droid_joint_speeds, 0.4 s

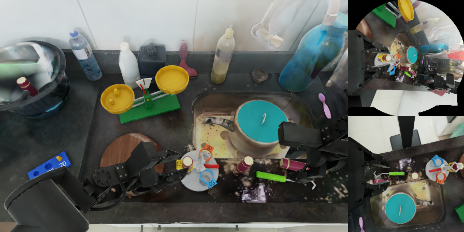R joints -114 -55 99 -133 -98 83 6, 315 -175 101, 2 7 -100, 98 -21 0, 53. L joints 47 72 37 -149 57 35 -23, 320 142 108, 37 -73 -57, -89 -45 0, 41. Camera 140 162 691, 50 -1 -87, -1 -100 0

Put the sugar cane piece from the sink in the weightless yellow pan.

[0.12, -0.07, 0.38, 0.12, 0.92, -0.15, 0.54, 0.50, 0.00, 0.00, 0.00, 0.00, 0.00, 0.00, 0.00, 0.61]
